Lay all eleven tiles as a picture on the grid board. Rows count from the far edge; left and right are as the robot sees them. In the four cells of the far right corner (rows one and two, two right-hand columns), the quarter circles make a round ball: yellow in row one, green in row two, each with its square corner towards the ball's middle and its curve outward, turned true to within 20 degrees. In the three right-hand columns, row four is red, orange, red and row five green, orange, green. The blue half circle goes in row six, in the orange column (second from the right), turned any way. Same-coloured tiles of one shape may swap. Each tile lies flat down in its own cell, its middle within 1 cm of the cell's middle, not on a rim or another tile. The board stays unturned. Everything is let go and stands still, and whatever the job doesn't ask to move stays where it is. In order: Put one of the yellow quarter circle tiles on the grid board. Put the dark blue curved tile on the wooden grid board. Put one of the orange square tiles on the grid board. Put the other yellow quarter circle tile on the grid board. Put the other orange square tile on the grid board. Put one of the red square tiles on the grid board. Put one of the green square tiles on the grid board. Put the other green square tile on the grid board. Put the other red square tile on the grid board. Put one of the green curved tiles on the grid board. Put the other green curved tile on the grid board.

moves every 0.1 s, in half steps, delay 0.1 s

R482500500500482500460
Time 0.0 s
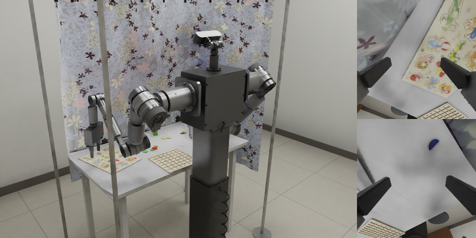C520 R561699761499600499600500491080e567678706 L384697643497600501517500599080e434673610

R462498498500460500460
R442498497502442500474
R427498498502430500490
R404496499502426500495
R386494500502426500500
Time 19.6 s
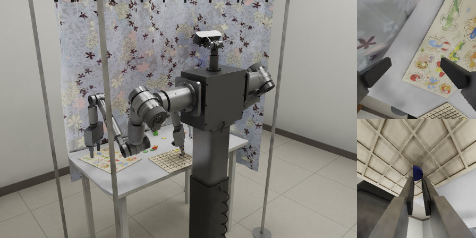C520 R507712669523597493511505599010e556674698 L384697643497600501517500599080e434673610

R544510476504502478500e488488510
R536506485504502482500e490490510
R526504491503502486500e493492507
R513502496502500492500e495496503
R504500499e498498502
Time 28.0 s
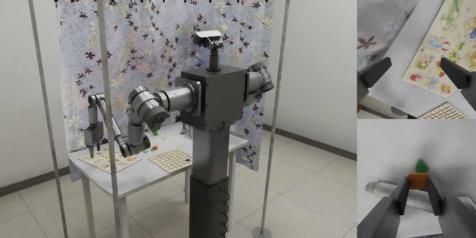C520 R509709767499599489483510598023e567666732 L384697643497600501517500599080e434673610

R456502416505488497490e483508472
R442506372507480495490e478514459
R441508335509474496490e474516448
R446510308509470496490e473518442
R464514291509466496490e474516438
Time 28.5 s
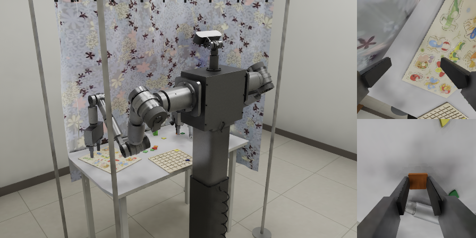C520 R496709737502600495470505595023e563668724 L384697643497600501517500599080e434673610

R488516285509466496490e476514438
R510518294509466494490e477512440
R526518316507466493490e480508445
R534516348507472495490e485506454
R534512389507478497490e491504465
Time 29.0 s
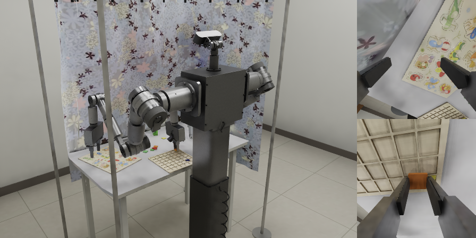C520 R497713687508600504445501583023e557672710 L384697643497600501517500599080e434673610

R523506435502486498490e494502478
R509502475e498500491
R503500495
hold
hold
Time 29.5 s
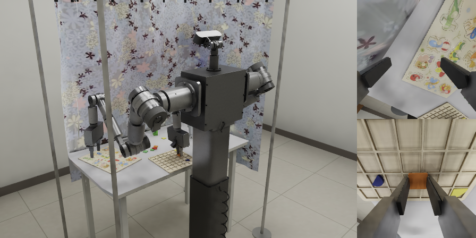C520 R501714675508599507438500579023e556672706 L384697643497600501517500599080e434673610

hold
R509506498
R519510498
R515508497
R509506498
R504502499
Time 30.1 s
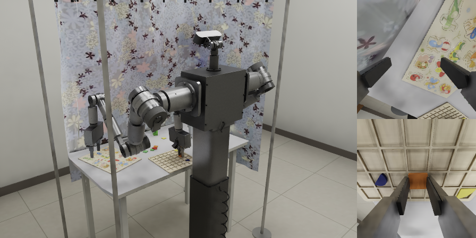C520 R503715674508599506438500578023e558674705 L384697643497600501517500599080e434673610

hold
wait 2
R502500502
R501500504
hold
hold
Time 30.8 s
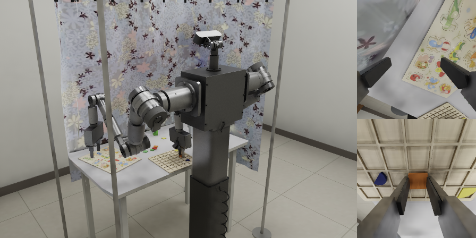C520 R504716674508599506438500578023e558674706 L384697643497600501517500599080e434673610

hold
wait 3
R500500500500500500514
R500500500500500500512
R500488502
R500474502
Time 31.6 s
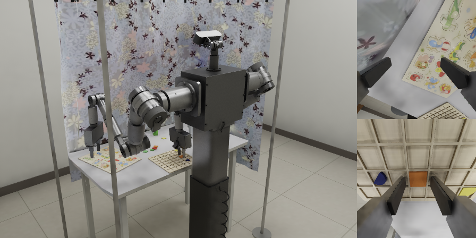C520 R504715674509599506438500578035e558673706 L384697643497600501517500599080e434673610

R494464511500484500500
R490460520498468498500e474464540
R491476516498480500500e482474531
R494492511
hold
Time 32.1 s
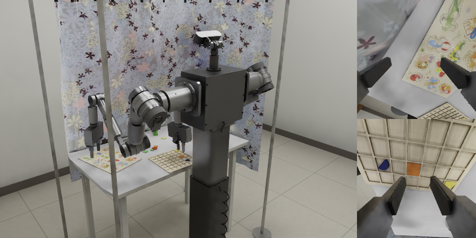C520 R503708677508599506428502569035e554669711 L384697643497600501517500599080e434673610

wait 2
R491498506e498498500
R465494522499504504500e494494499
R436486546496508509500e492492500
R414480573495510513500e488488500
R405478599495512515500e485484501
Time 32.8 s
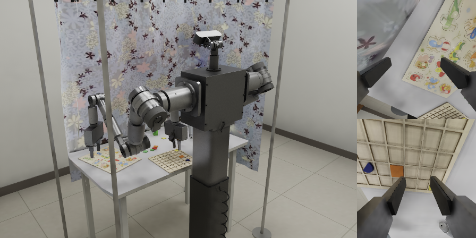C520 R494707684504600505430500571035e553668711 L384697643497600501517500599080e434673610

R407480620495512513500e483480503
R420486637496512509500e481476502
R439496645498510508500e481474504
R462508641497506504500e483474505
R485520629496500497500e483474505
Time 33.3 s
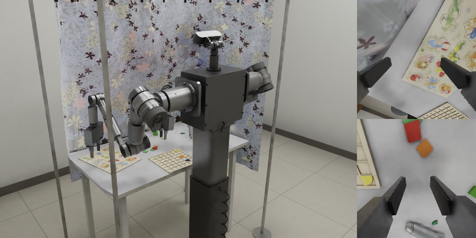C520 R473705719495600503435494576035e549662711 L384697643497600501517500599080e434673610

R499530610495496495500e484474507
R508532585495494495500e487478506
R514532562495494493500e489482504
R512526541495494495500e493486505
R508516520496494497500e495492503
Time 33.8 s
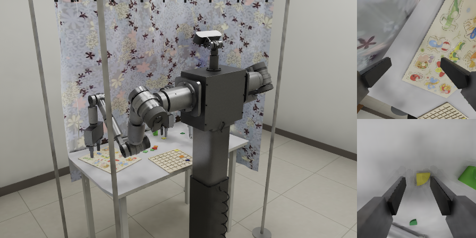C520 R474713744499600501431499573035e545657713 L384697643497600501517500599080e434673610

R503506507e500498500
hold
hold
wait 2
R498510502
R493520505
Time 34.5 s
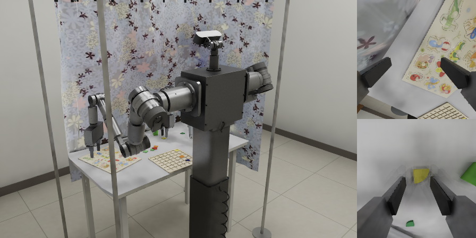C520 R475714745500600500430500571035e545656713 L384697643497600501517500599080e434673610

R493520503
R494516499
R496510497
R498504498
R498502500e504500513
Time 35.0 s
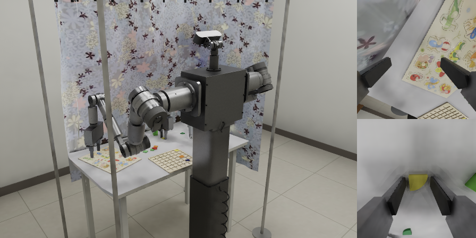C520 R473718746500600500430500571035e544655714 L384697643497600501517500599080e434673610

Re504500513
R501500504
hold
hold
hold
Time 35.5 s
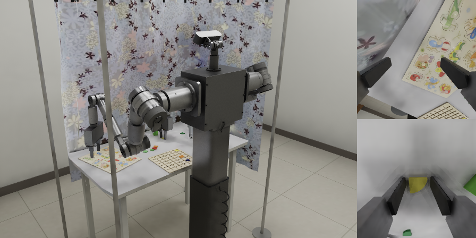C520 R472718745500600499429500571035e544655714 L384697643497600501517500599080e434673610

hold
R500500500500500500479
R500500500500502500479
R500500500500502500492
R500500500500500500492
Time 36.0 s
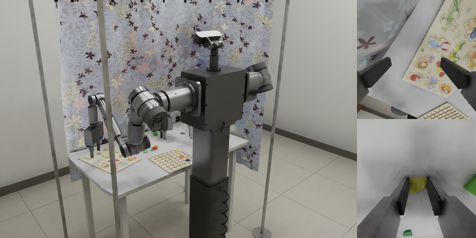C520 R472718745500600499430500571023e544655715 L384697643497600501517500599080e434673610

R500500500500500500492
R500486500
R500474498
R502464490
R506460479
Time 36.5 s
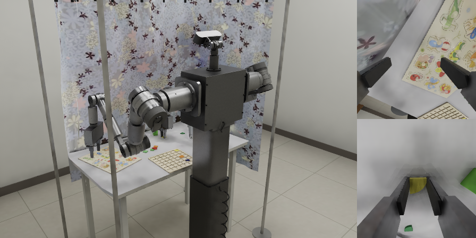C520 R473715745500600499430501571023e544655715 L384697643497600501517500599080e434673610

R503478486
R499494496
hold
hold
R499500496500494500490e502504500
R493494482502480502490e506510499
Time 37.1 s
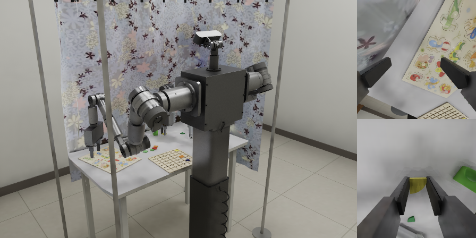C520 R473710743499600500430500571023e544655714 L384697643497600501517500599080e434673610

R491488464505460505490e513520498
R492488439507442507490e521530498
R499494414507428505490e527536497
R511502392508416502490e529536500
R527514375506406499490e533536500
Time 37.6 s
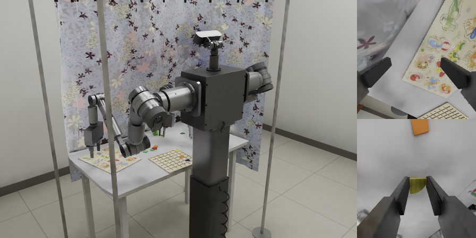C520 R471707726494600502404493527023e548661713 L384697643497600501517500599080e434673610

R547524367505404495490e535536501
R565532370504410493490e533534500
R570534385500420490490e528528502
R564530413500440490490e522520502
R542518451501464494490e514512501
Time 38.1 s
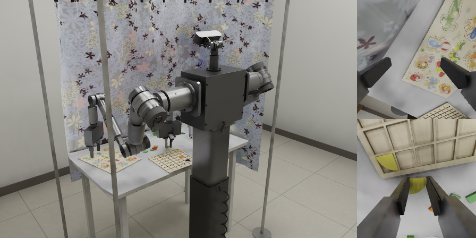C520 R485713694498600499414498449023e555669714 L384697643497600501517500599080e434673610

R518508483500486498490e508506502
R505502497
hold
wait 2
R510506502
R517512505
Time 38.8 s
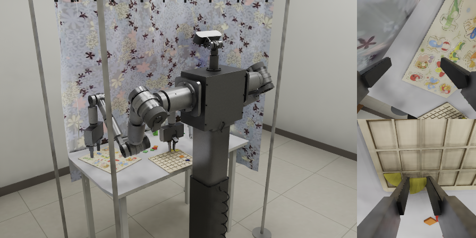C520 R489715690500600500420500440023e557670714 L384697643497600501517500599080e434673610

R515510505
R509506504
R504502501
hold
hold
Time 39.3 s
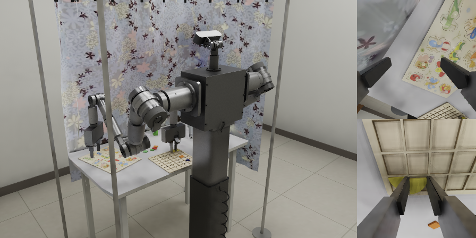C520 R491716691500600500420500440023e560672715 L384697643497600501517500599080e434673610

hold
R500500500500500500514
R500500500500500500512
R497488504
R493478505
R473468521500514500500
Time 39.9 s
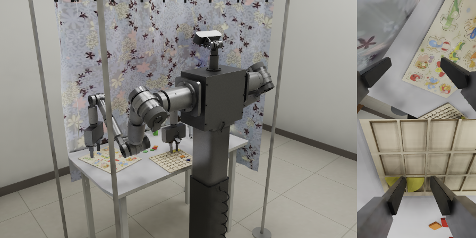C520 R492716691501600500420500440035e559671715 L384697643497600501517500599080e434673610

R454462536500526500500
R438464545500538502500
R431472551502548502500
R428480553500552500500
R426486553500550500500
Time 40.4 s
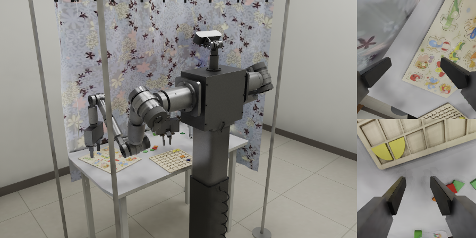C520 R479709702501600500405501469035e550663715 L384697643497600501517500599080e434673610

R431496550500550500500
R434504544500550500500
R455516524500538500500
R474526507500528500500
R490524500500514500500
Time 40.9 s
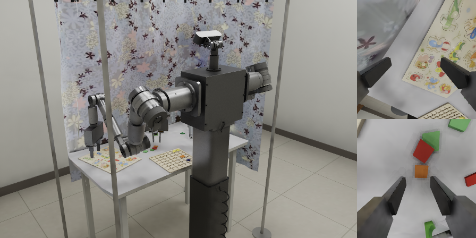C520 R463711712500600500401500511035e541652713 L384697643497600501517500599080e434673610

R496518497
R499512496
R500506498
hold
hold
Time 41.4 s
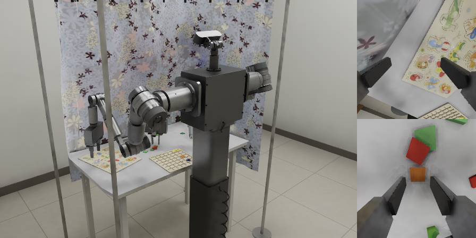C520 R462713712500600500401500515035e540652712 L384697643497600501517500599080e434673610

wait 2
R500512498
R501522496
R501522496
R501518496
R500512498
R500508498
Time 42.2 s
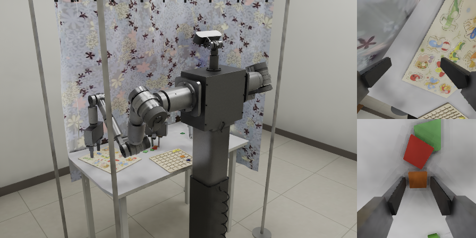C520 R462718712500600500401500515035e541653711 L384697643497600501517500599080e434673610

R500502500
hold
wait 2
R500500500500500500480
R500500500500500500480
R498500500500500500491
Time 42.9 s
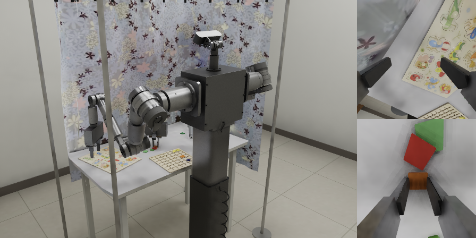C520 R462718711500600500401500515023e541654711 L384697643497600501517500599080e434673610

R500500500500500500492
R500500500500500500492
R500488500
R500474498
R508464491500544500490
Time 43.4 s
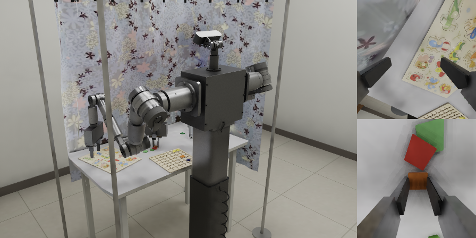C520 R463718711501600500401501515023e541653710 L384697643497600501517500599080e434673610

R515460485500588502490
R509476487500554502490
R501496494498510500490
hold
hold
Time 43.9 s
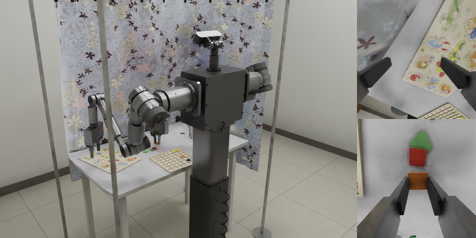C520 R465712709501600500414501551023e541655709 L384697643497600501517500599080e434673610

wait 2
R502500498e504506501
R509498487502506502490e510512500
R515498474502512502490e516522501
R526502462502516502490e522530500
R536502450502518502490e529536500
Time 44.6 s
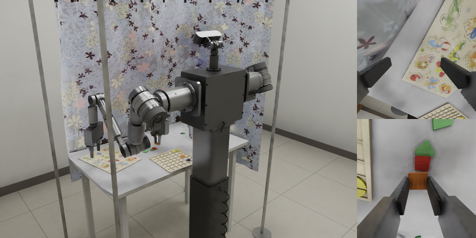C520 R466710705499600500417499556023e543657709 L384697643497600501517500599080e434673610

R549506438500520502490e535542499
R561508429500520502490e539546498
R575512421500518500490e544546496
R586514417500516500490e544544496
R592514418500514498490e546542495
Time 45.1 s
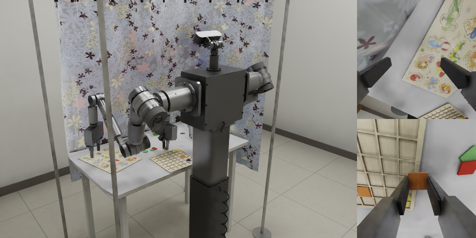C520 R481711687497600500430498572023e552667708 L384697643497600501517500599080e434673610

R595516423500512498490e542538494
R589514430498510498490e540534494
R580512445499506496490e534528494
R563510460501504496490e525520495
R540506475e515512497
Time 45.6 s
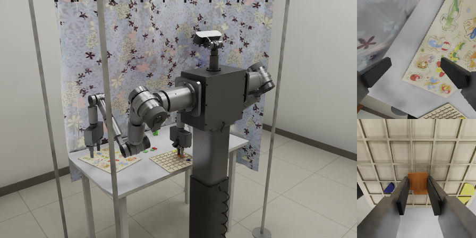C520 R503714669499600500438500579023e561675707 L384697643497600501517500599080e434673610

R516502489e508506500
hold
hold
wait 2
R511506508
R522514514
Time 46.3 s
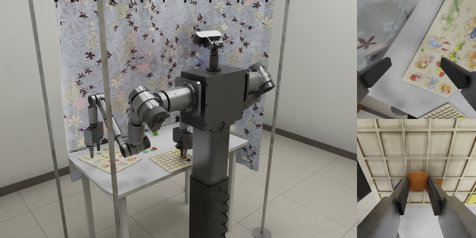C520 R506714667500600500438500579023e563677707 L384697643497600501517500599080e434673610

R518512512
R511506506
R504502501
hold
hold
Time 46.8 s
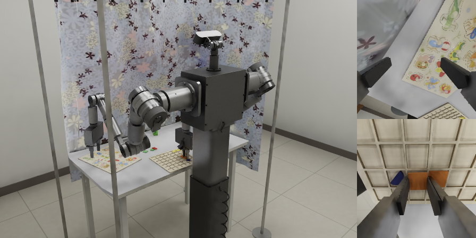C520 R509716669500600500439500579023e566678708 L384697643497600501517500599080e434673610

hold
R491494494
R484486489
R489490492
R496498497
R505504503
R511508506
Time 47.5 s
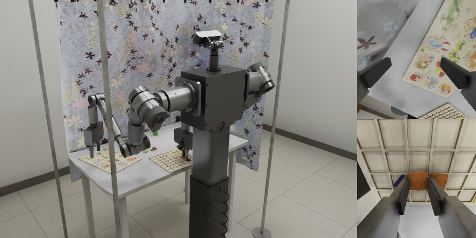C520 R508715667501600500438500579023e564678707 L384697643497600501517500599080e434673610

R509506506
R503504505
hold
hold
hold
hold
R502500498
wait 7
R500498500500500500514
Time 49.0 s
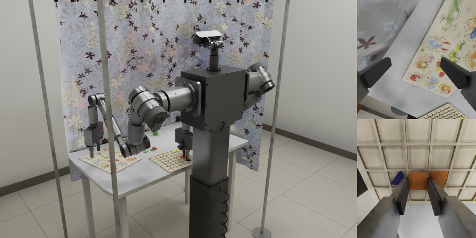C520 R509716669500600500439500579023e565678708 L384697643497600501517500599080e434673610

R500498500500500500512
R495490503
R491480506
R469472520497498504500
R450468535497494505500
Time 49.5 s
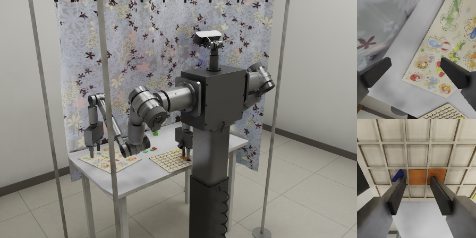C520 R509714669501600500438501579035e564677709 L384697643497600501517500599080e434673610

R427470559499492506500
R408472572498488508500
R396476581496488507500
R389482588496490507500
R393490585498490508500
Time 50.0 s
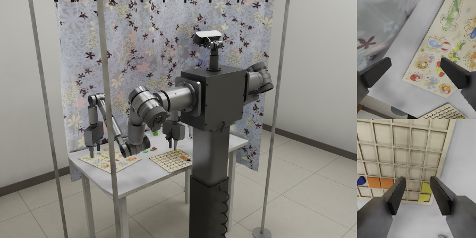C520 R487708685494600496430499571035e556667718 L384697643497600501517500599080e434673610

R403496577498490508500
R418502563498490510500
R431506551498490510500
R457518532499492506500e490496490
R476528516499494504500e498510481
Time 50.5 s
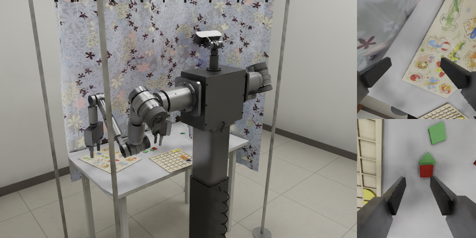C520 R465709703486599494423494564035e549657724 L384697643497600501517500599080e434673610

R488526498
R496520497
R498510498
R500506500
hold
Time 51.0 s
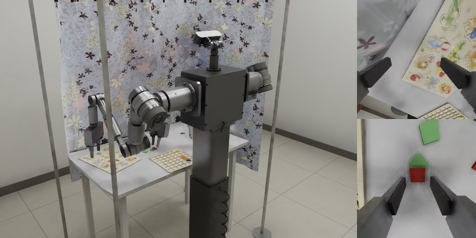C520 R462713704485599492422493563035e549658721 L384697643497600501517500599080e434673610

Re498504489
Re498504489
R499500494
hold
hold
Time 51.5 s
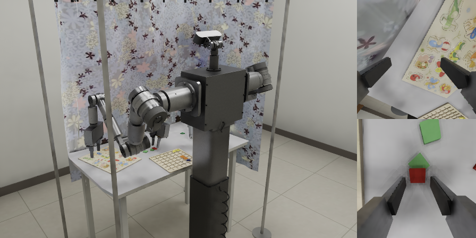C520 R462714704485599493422493562035e549659720 L384697643497600501517500599080e434673610

hold
R500508500508498502500
R498518498514498503500
R499518496510498502500
R499514496
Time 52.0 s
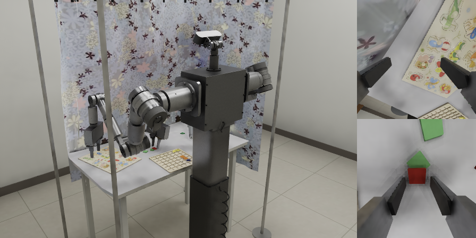C520 R462716704484599498422489561035e549660719 L384697643497600501517500599080e434673610

R498508500
R500504498
Re502508488
Re502508490
hold
